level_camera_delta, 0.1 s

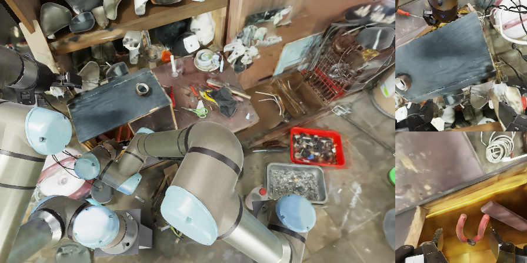R -340 893 442, 1 75 66, -100 1 0, 65. L -403 534 446, -3 87 49, -100 1 -7, 88. Camera 954, -1 88 48, 100 2 0

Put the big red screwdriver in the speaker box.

R506489489500500500501 L500500500
